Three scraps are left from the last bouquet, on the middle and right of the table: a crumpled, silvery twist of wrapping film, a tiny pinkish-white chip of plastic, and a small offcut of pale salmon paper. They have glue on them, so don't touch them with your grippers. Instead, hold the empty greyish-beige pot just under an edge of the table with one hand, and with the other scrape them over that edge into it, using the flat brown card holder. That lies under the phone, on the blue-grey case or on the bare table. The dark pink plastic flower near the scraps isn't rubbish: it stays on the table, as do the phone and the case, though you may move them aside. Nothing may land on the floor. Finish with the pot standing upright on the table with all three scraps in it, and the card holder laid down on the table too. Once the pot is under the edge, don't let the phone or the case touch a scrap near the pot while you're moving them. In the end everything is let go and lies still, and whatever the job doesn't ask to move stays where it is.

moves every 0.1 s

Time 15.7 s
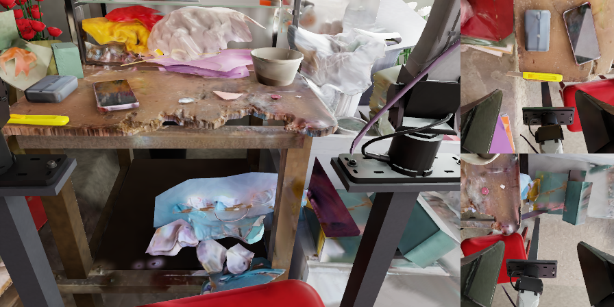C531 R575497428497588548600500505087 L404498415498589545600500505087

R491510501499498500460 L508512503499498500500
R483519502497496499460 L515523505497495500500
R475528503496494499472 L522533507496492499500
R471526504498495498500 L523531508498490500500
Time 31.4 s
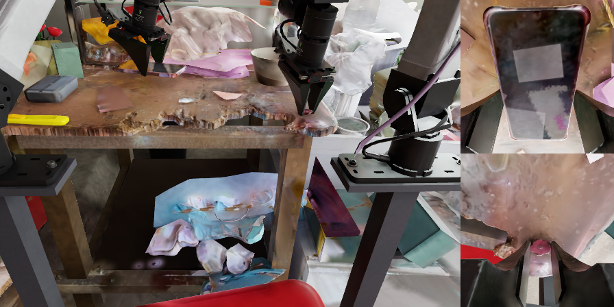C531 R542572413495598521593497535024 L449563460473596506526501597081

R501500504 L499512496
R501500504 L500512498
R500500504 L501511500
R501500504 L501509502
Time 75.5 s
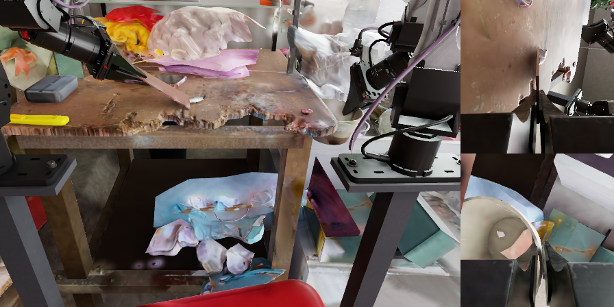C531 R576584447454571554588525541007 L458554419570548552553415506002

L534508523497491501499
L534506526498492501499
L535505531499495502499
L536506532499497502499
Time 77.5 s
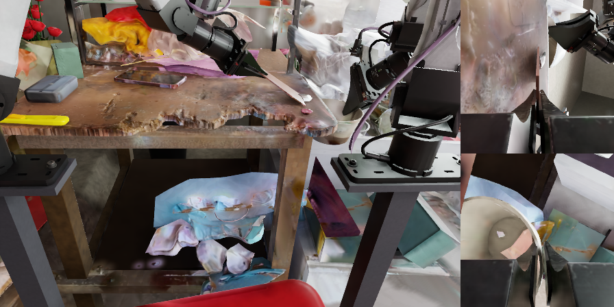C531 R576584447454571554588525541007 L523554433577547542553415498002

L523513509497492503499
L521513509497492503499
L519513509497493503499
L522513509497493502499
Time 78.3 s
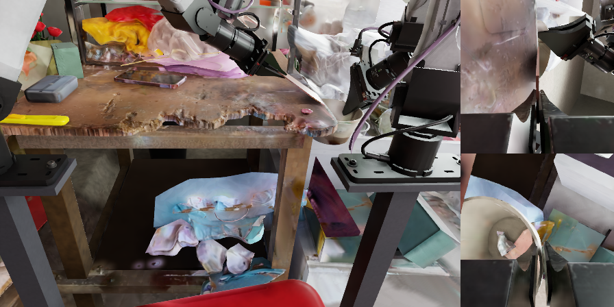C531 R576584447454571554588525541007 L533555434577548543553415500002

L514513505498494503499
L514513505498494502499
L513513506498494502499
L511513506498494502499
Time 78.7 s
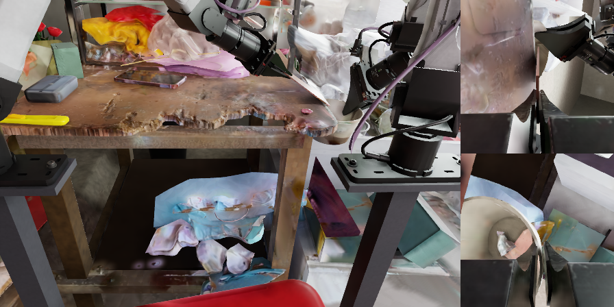C531 R576584447454571554588525541007 L536555434576548543553415500002

L508513506498494502499
L507512506498494502499
L506512506499494502499
L506512505499495502499
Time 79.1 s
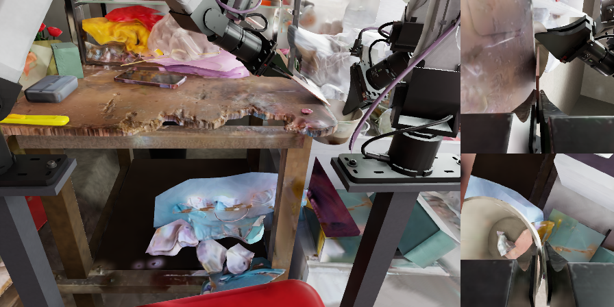C531 R576584447454571554588525541007 L537555435576549543554416501002

L506511505499495502499
L505510504499496502499
L501507503499496502499
L499505503499497501499
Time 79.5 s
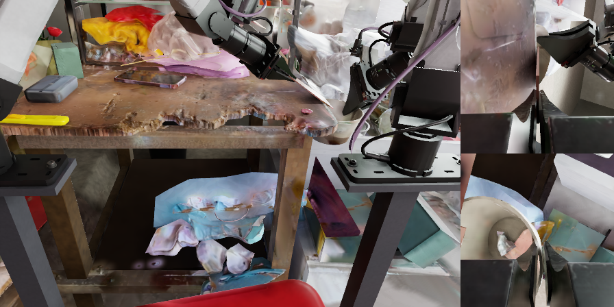C531 R576584447454571554588525541007 L539557435574549545554416503002

L498504502
L497504502
L497504501
L498504501
L498504501
L498503501
L498503501
L498503501
L498503500
L499503500
L499503500
L499503500
L499503500
L499503500
L499503500
L499503499
L499503499
R512501501 L499489499
R524502501 L499476500
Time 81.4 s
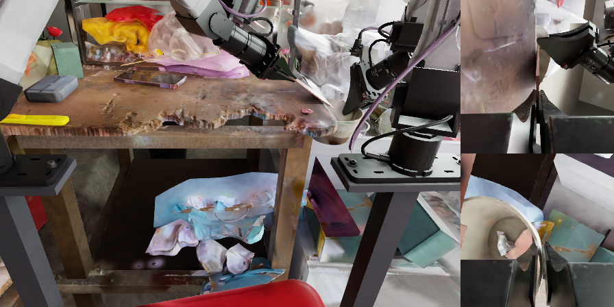C531 R576584447455571554588524541007 L539557436574550546554416504002

R533502502 L499461499
R539503503 L499448499
R529506499498499502494 L499442498
R519491495497498504494 L484437496502501497499
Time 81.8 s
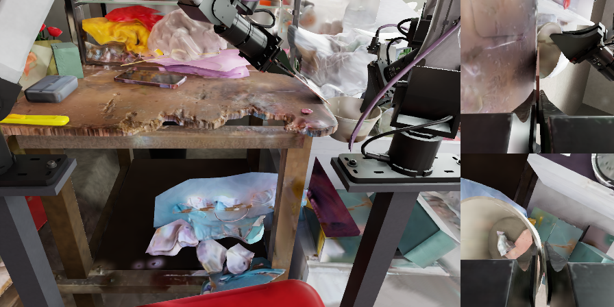C531 R588583450459571557590520540007 L537554436570556545559420508002

R512475494497497504494 L471432495503502494499
R507461496497497505494 L461438494505503492499
R504451497499498504494 L455450494505503492499
R500445496500498504494 L456464491504505492499
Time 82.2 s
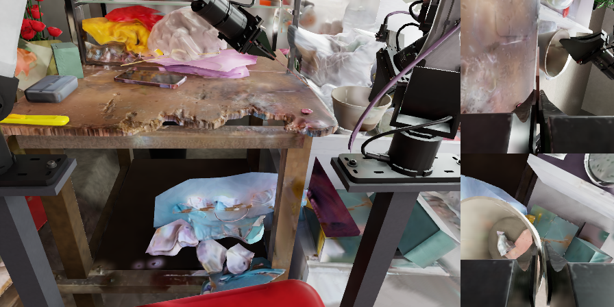C531 R592573450458571556589521541007 L523546437566557549560421512002

R498460495499499504494 L476469488504507492499
R497463493498499505494 L479465488506508490499
R496463493497500505494 L478459489508509488499
R496454494498500504494 L468457489508508487499
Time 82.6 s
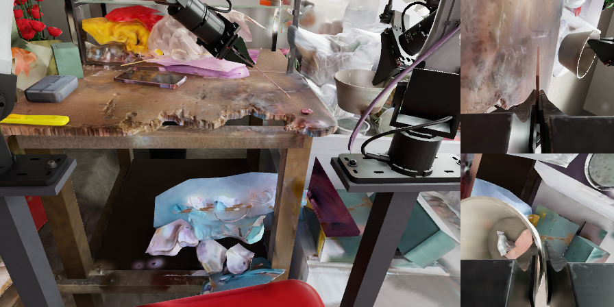C531 R591563450457571555588522541007 L512549434564560547561423515002

R498460497500500503494 L479454494509508487499
R489462497500500503494 L481455493510508486499
R478467496498500504494 L479457490510509487499
R471464496497500505494 L470462487509509487499
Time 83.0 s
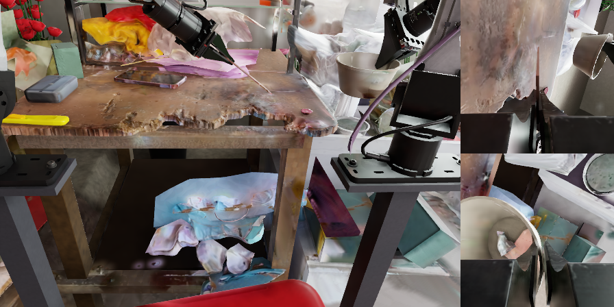C531 R589553450456571556588521542007 L500548433565559548559421516002

R476469499498501504494 L479460493510508488499
R473478500498502503494 L481459492511509488499
R468488499497503503494 L479461490511510488499
R458493498497503502494 L470463487510510488499
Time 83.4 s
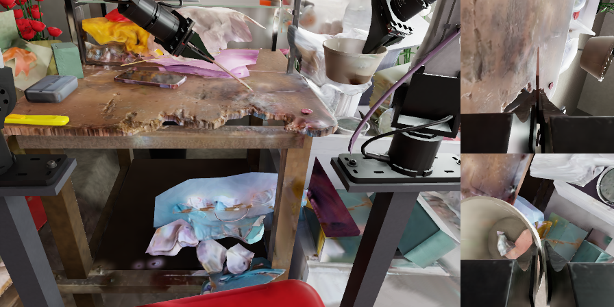C531 R578546450453570554586523544007 L489547432566558549557420517002

R470497498497503501494 L479463491510508489499
R473499501498505501494 L481464490511509489499
R473500505499506500494 L478466487511510490499
R465502504499505500494 L469469486510510490499
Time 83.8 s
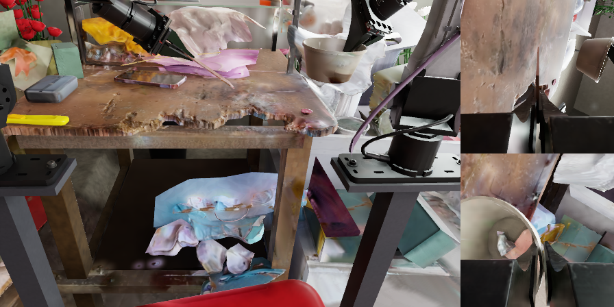C531 R566546448452571552586525545007 L478546432567555550555418517002

R473499504500504500494 L478468489510509491499
R476498506501506499494 L483471486510511491499
R474499507501507499494 L483477483508511492499
R465499507501506499494 L475481481507511492499
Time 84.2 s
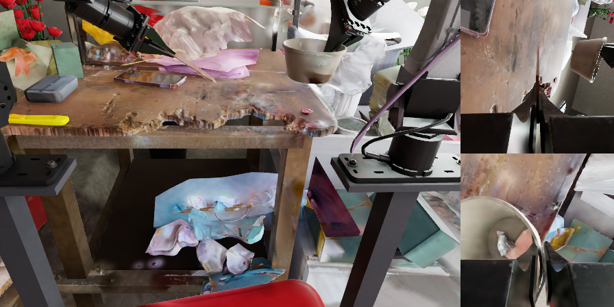C531 R555547448452571551586525545007 L468545432568552552553416516002

R474498507501505500494 L482479484507509492499
R481506509502506500494 L491488483508511491499
R483515509502507499494 L496498483508511491499
R487526508502506499494 L498506485509511490499
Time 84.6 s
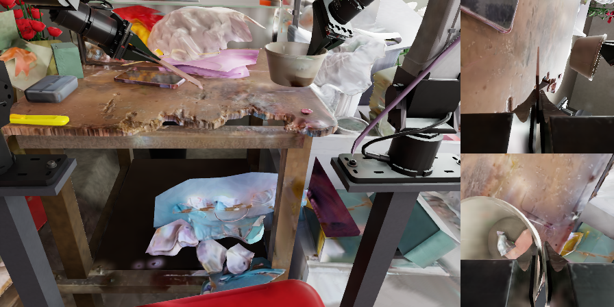C531 R546550447452572551586525544007 L461549429569552550551416517002

R492528508502505499494 L499507492510509491499
R502523511502506499494 L504498495511509491499
R505522512502505499494 L507491497513509492499
R504519512502504499494 L506494496512508493499
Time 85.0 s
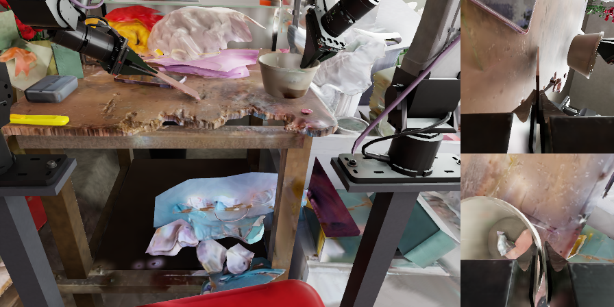C531 R544556448453571552587525544007 L460555429572548550548414515002

R504519510501504500494 L506497495510508494499
R504515508501504500494 L505496494508507494499
R504511507500504499494 L504497493506506495499
R504508507500503499494 L503499491505505496499
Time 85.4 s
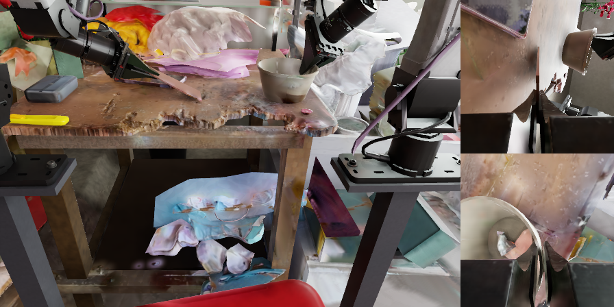C531 R544559448453571553587525543007 L460556430574544551546412509002

R504507507500503499494 L503501491504505496499
R504507506500503499494 L502503490503504497499
R504506506500503499494 L502505490501504497499
R504506505500503499494 L502505489500504497499
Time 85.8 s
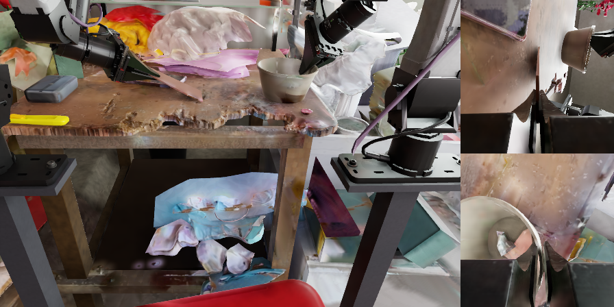C531 R544559449453570554587525543007 L461557430576541551544411506002

R504506504 L502504488500504498499
R503505502 L501503488500503498499
R503505501 L501502488499503499499
R503505500 L501502488499503499499
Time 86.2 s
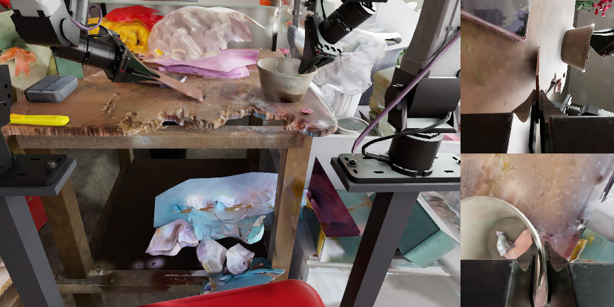C531 R544559450454570554587526541007 L461557430576540551543410505002

R503505500 L501502488499503499499
R503504500 L501502488499503499499
R503504500 L501502490499503500499
R503504500 L502501491499503500499
